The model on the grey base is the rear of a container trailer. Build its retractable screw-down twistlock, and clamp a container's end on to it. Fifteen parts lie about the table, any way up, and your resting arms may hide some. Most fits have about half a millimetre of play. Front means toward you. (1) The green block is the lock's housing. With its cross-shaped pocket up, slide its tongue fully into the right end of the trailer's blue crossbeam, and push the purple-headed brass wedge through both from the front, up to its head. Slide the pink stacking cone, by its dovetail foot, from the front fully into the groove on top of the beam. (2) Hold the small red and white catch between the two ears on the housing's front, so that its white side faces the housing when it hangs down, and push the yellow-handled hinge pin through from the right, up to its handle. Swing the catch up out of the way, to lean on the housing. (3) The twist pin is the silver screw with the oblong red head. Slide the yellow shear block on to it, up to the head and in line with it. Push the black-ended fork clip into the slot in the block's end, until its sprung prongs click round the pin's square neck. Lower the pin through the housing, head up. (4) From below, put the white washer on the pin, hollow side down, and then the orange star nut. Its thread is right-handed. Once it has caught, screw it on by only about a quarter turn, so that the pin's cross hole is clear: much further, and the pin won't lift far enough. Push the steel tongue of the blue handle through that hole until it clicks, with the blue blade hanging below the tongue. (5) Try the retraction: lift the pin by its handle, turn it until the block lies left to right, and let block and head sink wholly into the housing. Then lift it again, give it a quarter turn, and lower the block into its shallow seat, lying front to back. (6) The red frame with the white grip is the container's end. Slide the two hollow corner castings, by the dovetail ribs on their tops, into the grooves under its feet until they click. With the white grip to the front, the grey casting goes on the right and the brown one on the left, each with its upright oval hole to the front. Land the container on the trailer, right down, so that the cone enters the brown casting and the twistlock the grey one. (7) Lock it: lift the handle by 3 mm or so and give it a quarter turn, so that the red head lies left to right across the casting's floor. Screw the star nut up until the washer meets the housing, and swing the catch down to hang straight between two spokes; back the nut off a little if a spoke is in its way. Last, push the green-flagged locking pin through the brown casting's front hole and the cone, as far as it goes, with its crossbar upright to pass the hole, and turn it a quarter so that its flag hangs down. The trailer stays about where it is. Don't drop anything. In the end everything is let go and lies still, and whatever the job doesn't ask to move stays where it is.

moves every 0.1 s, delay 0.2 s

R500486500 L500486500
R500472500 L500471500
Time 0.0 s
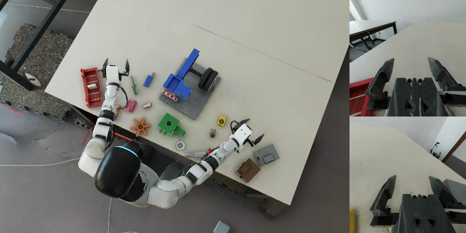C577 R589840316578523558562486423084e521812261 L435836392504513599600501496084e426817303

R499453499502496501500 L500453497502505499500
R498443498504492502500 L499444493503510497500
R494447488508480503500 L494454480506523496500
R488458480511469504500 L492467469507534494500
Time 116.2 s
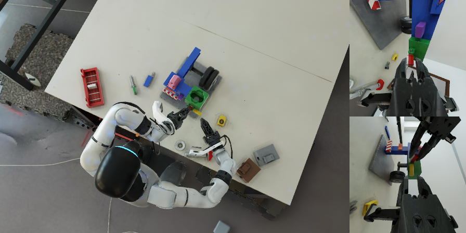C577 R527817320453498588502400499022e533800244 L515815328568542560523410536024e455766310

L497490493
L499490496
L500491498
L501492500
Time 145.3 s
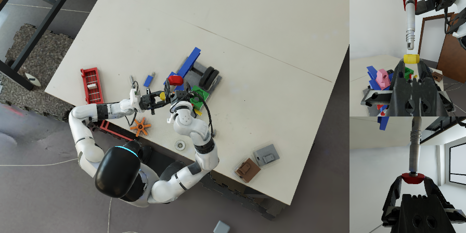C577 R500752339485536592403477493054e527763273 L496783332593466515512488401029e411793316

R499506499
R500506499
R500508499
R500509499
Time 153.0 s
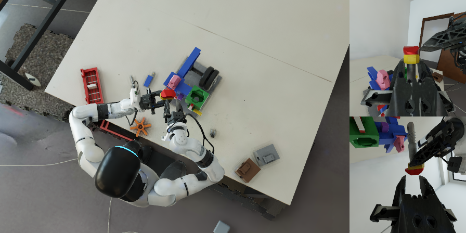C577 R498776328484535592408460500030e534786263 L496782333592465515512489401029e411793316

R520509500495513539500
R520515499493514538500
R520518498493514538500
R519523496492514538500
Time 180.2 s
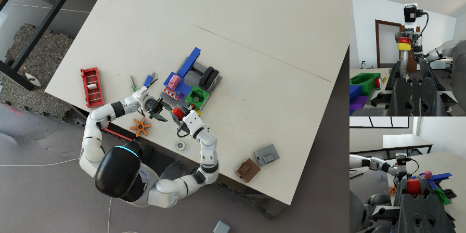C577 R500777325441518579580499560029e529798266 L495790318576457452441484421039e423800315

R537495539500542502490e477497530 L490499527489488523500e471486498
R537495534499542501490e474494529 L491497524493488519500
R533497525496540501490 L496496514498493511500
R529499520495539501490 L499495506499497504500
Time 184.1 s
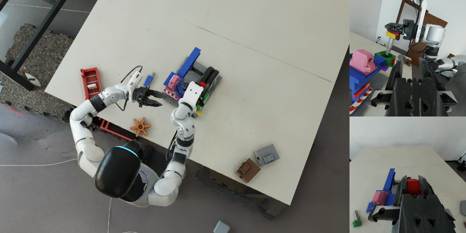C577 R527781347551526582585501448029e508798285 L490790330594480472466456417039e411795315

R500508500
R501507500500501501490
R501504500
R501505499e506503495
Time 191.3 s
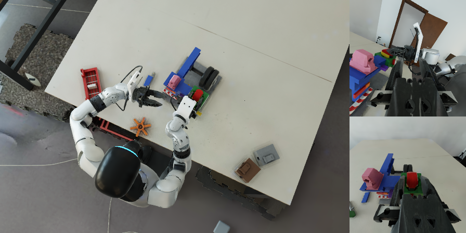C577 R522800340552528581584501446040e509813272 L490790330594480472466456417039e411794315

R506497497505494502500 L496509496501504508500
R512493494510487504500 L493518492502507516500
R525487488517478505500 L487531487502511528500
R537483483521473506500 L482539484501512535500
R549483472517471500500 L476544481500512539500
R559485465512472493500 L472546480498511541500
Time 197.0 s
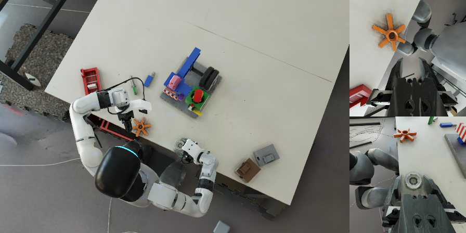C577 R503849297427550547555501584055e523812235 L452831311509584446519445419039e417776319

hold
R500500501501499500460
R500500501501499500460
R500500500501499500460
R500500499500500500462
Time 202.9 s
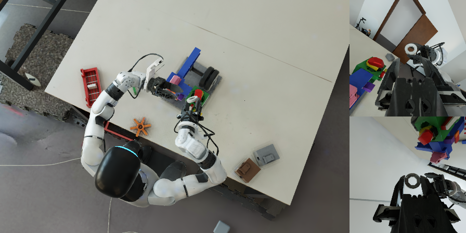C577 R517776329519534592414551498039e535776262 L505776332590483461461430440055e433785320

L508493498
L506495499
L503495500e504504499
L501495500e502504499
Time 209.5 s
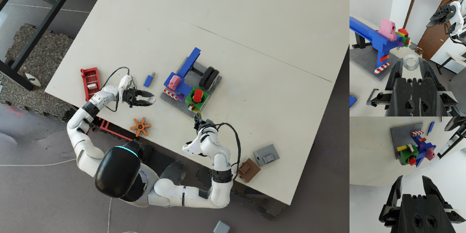C577 R526786314488571570430444545049e537770243 L474814337599502487489462408039e403803306

R509504497495519541500 L453540497520493520490
R510503497495519541500 L453540496520494522490
R511502498496520540500 L453541495519496524490e480491478
R512501499497520540500 L453542494517498525490e483492480
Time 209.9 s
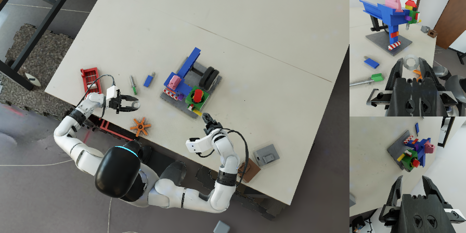C577 R529789313473568568469427561049e537771240 L459827336597524499504480402039e394801299

R514501499497521540500 L464540496513499519490
R515500500498521540500 L476538499509500512490
R517500500499522540500 L486527500504499506490
R518500500499522539500 L490517498500500505490
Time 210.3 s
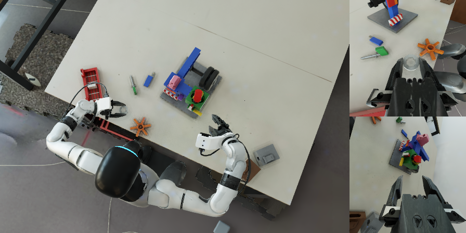C577 R534792312462558572521429568049e537772237 L446841334589546508509500400039e389799294

R520499500500522539500 L493507497500500503490
R521499500500523539500 L495506497
R522500500501523539500 L495505497
R522501500501523539500 L495506497498500503490
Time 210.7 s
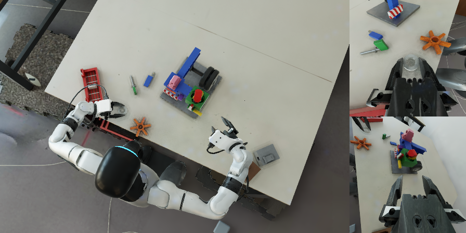C577 R541795311459540582571457556049e536774235 L444845335587548509509504400039e390802293

R522499500503520535500 L496504497
R520499500503518531500 L497503498
R513497500503511519500 L498501499
R507496500502506508500
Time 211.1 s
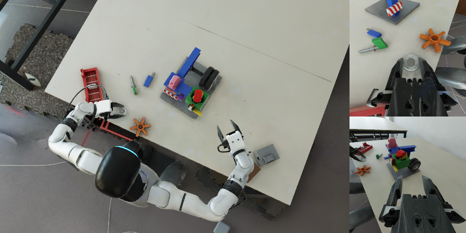C577 R548797311467524591593493535049e536776234 L443846334586550509509502400039e390802293

R503495501502502502500
R502496500
R502495500
R502495500
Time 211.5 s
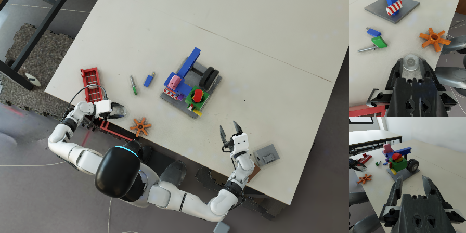C577 R549798311470522593595500531049e536776233 L443846334586550509509502400039e390802293

R502496500
R501497500
hold
hold
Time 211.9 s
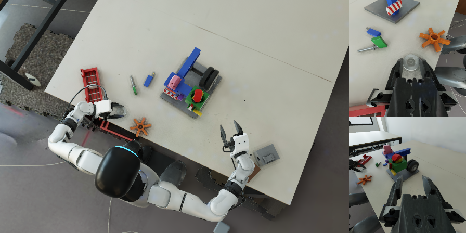C577 R550797311470521593595500530049e536776233 L443846334586550509509502400039e390802293

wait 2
L500502500500499499490
L500504501
L500505502499499498490
L500506502
L501506501
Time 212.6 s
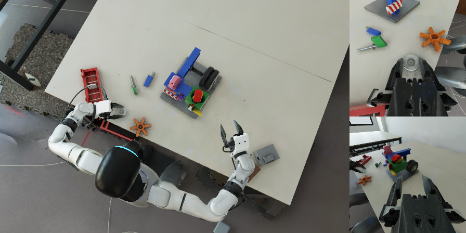C577 R550796311470520593595499530049e536776233 L443847334586550509510502400039e390802293

L501507501
L502505501
L502502501
L501502500
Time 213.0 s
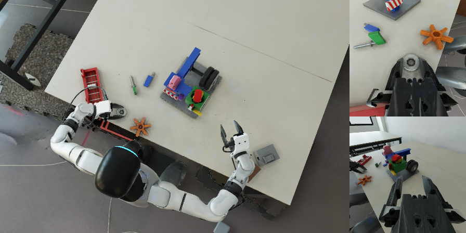C577 R550796311470520593595499530049e536776233 L443849334587549509510501400039e391804293

L501502500
L501502500
L501502500
hold
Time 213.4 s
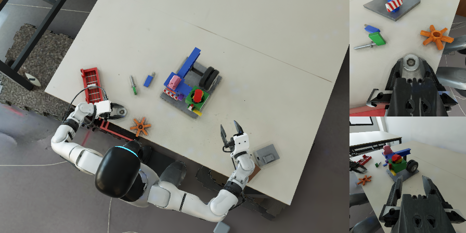C577 R550796311470520593595499530049e536776233 L443849334587548509510501400039e391804293

L500500500
hold
hold
hold
L500500500500500500514
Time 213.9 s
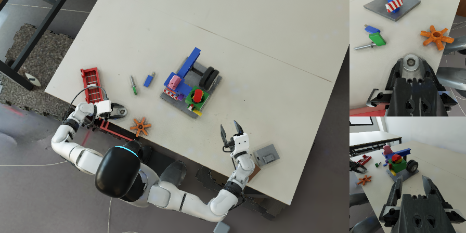C577 R550796311470520593595499530049e536776233 L443849334587548509510501400039e392805293

L500500500500500500512
L500500500500500500509
L501498501
L500498501
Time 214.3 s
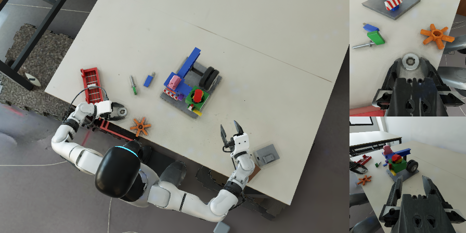C577 R550796311470520593595499530049e536776233 L443850334587549509510501400049e392805293

L500498501
L501498501
L501498501
L493494500
L485490499
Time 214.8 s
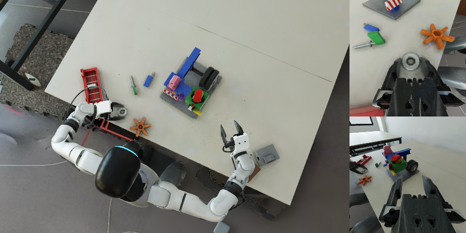C577 R550796311470520593595499530049e536776233 L443850334587549509510501400049e391804293

L480487498
L480486499
L487490500
L494494501
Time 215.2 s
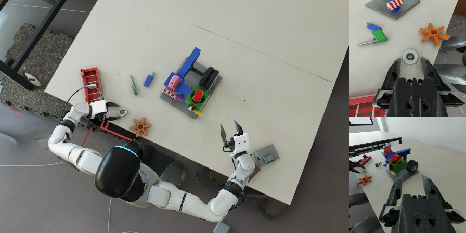C577 R550796311470520593595499530049e536776233 L438847333587549509510501400049e390802292

L497498501
L497500501
L498500500
L498500500
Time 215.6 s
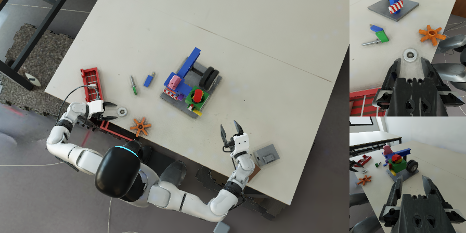C577 R550796311470520593595499530049e536776233 L436845333587548509509501400049e389801291

hold
hold
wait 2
L505497491502501500474
L511495482505503500474
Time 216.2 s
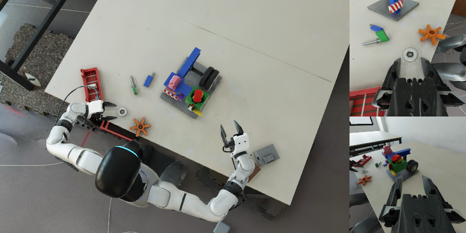C577 R550796311470520593595499530049e536776233 L436845333587548509509501400049e388800291

L517494473504502499486
L519495472503500500500
L518497475
L516498479500499500500
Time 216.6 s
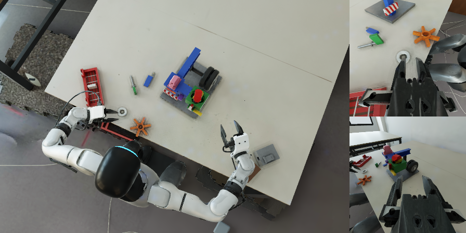C577 R550796311470520593595499530049e536776233 L439844325587549511510504401024e385797288

L510499487
L507500488499499501500
L506501489499498501500
L506502487498498501500
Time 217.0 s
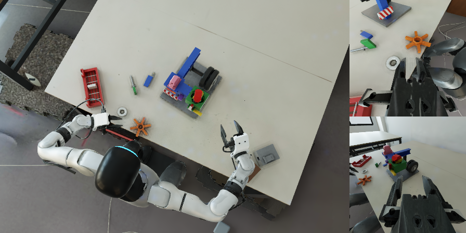C577 R550796311470520593595499530049e536776233 L443843321587548512512504401024e383794285

L505501489
L505501490498499501500
L504502490
L504502489498499501500
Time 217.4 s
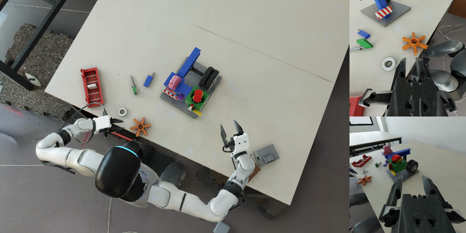C577 R550796311470520593595499530049e536776233 L444843317586549514515502401024e382792284

L503502491
L502502493
L501502495
L500503496
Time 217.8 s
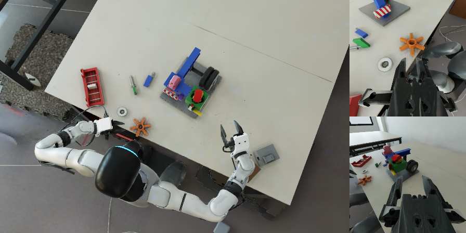C577 R550796311470520593595499530049e536776233 L446843315586549515517501402024e382791284

L500503496
L501502497
L501502497
L501501498
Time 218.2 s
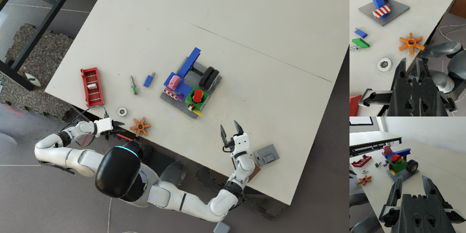C577 R550796311470520593595499530049e536776233 L446843315585550515517501401024e382791284

hold
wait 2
L504502500
L508505500
L511507500499500500500
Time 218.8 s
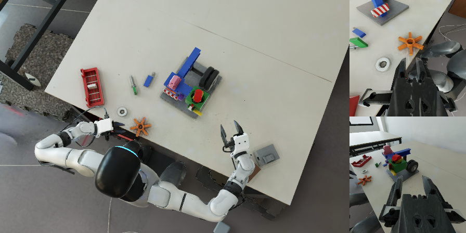C577 R550796311470520593595499530049e536776233 L446844314585550514516500401024e382792284

L511508499
L514510500
L517512501
L513510501
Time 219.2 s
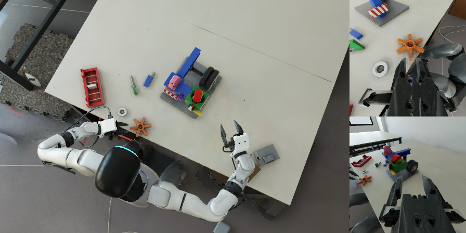C577 R550796311470520593595499530049e536776233 L450845315586549514517500401024e383796284

L506509500
L501506500
L501503501
hold
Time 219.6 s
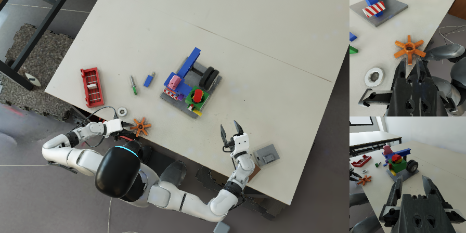C577 R550796311470520593595499530049e536776233 L455848315586550514516499401024e385800285

hold
hold
hold
L500500501500500500475
L500500500500500500475
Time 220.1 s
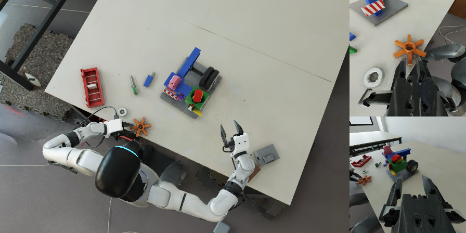C577 R550796311470520593595499530049e536776233 L455849315585550514516499401024e386801285

L500500500500500500490
L500500500500500500492
L500500499500500500492
L500500500500500500492
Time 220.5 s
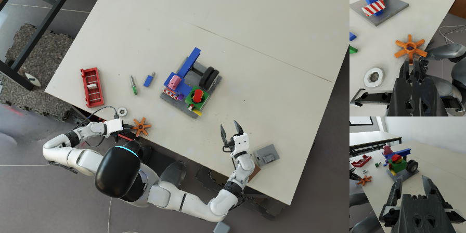C577 R550796311470520593595499530049e536776233 L455849315585550514516500401008e385800285

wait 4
R494501504503498493474 L500489500
R489501507505496485475 L500479500
R479502511511494476486 L514462504503499491492
R473502514515493471500 L529452508505498482492
R466500512521494470500 L540448509506498475492
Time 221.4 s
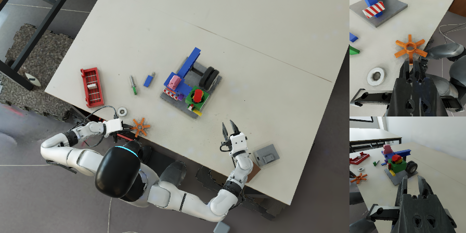C577 R548796313471519594594488532025e536777233 L455845315585551513515500401008e385798286

R464497509525495471500 L545446510507498472492
R459494502529496475500 L545447510506498471492
R457491498532497478500 L543449507505498472492
R455490489534498481500 L541451505504498473492
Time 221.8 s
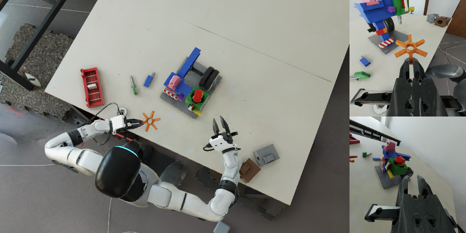C577 R537796317472503596580445525024e536782233 L471826319596519519519503402009e390805287

R454487484536498483500 L539451505504499474492
R453486477537499485500 L538451505503499476492
R454485473538499486500 L537450504502499477492
R458486472534500487500 L537450502501499479492
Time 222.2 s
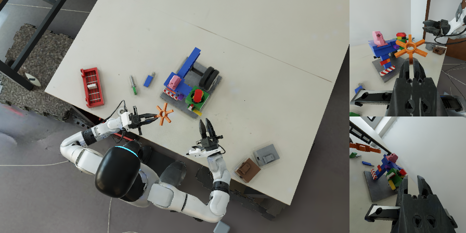C577 R523793312470469590567426497024e534791231 L486807321596485521521500402009e401815291

R463488474530500488500 L536451502500499481492
R476492483518500492500 L532457501499499484492
R487496492508499495500 L528462500499499487492
R494498497 L516478500499500493492
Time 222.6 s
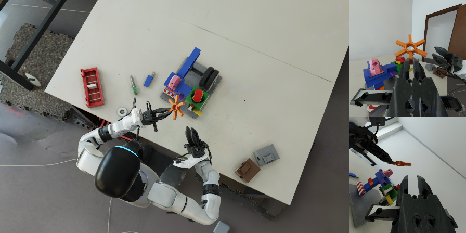C577 R511789304466444575556424469024e530800229 L499789322589460523522494403009e416820296

R496500498 L507490499
R496500499 L502498499
R497500499 L501497499
R497500499 L501496498
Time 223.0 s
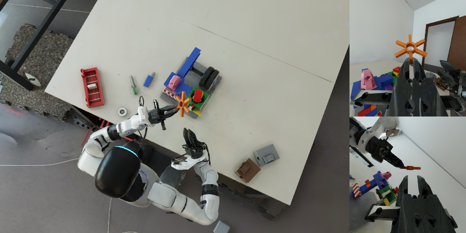C577 R511788304464444574555423468024e530801228 L503785322587456524522492403009e423821298

R498500499 L501495498
L501495498
L500497498
L500498498
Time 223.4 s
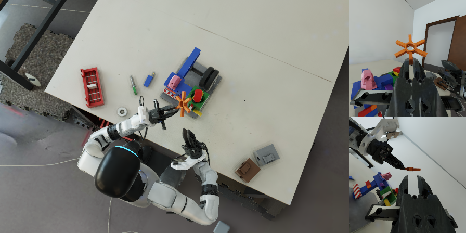C577 R510788303464443574555423468024e530801228 L504784322587456524522492403009e423821298

L500498499
hold
hold
hold
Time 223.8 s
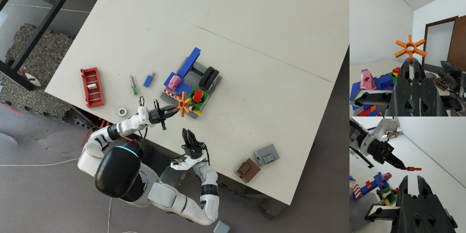C577 R510788303464443574555423468024e530801229 L504784322587456523522492403009e423820298

hold
R497496505
R495492511
R493488515
R493487516
R496492511
R499496506
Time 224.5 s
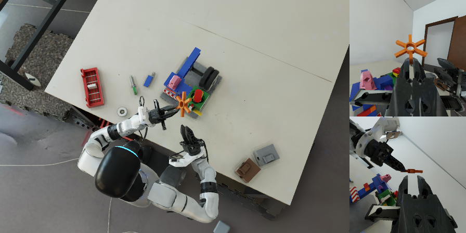C577 R507785307463443574555423468024e530802231 L504784322586455523522492403009e423820298

R500499502
hold
R500498500
R500498501
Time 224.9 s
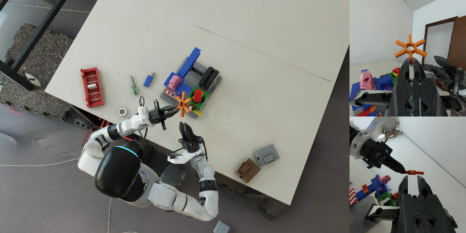C577 R507785309464444574555423468024e530802232 L504784322586455523522492403009e423820298

hold
hold
hold
hold
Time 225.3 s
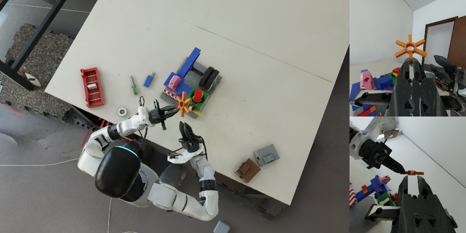C577 R507784309464443574555423468024e530802232 L504784322586455523522492403009e423820298

R498494507
R496488514501501501500
R494486517
R493488517
R495492513
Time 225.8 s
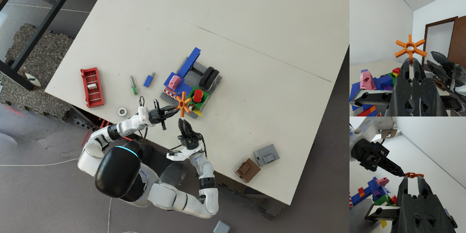C577 R506781312464442573556424467024e531803235 L504784322586455523522492403009e423820298

R497495509
R499498504
R499499502
hold
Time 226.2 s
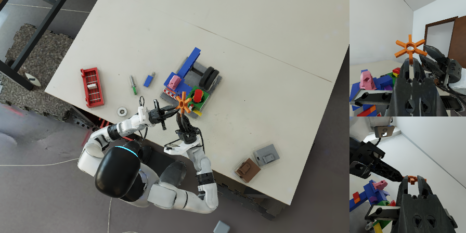C577 R504778316465442574556424467024e531804239 L504784322586455523522492403009e423820298

hold
hold
hold
R500500500500500500476
R500500500500500500476
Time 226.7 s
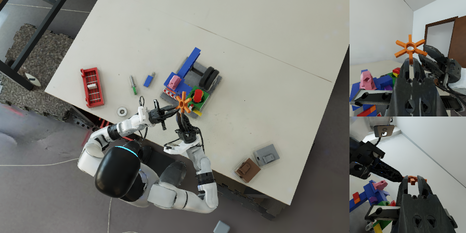C577 R504778317465442574556424467024e531804239 L504784322586455523522492403009e423820298

R500500500500500500489
R500500500500500500491
R500500500500500500491
R500500500500500500491
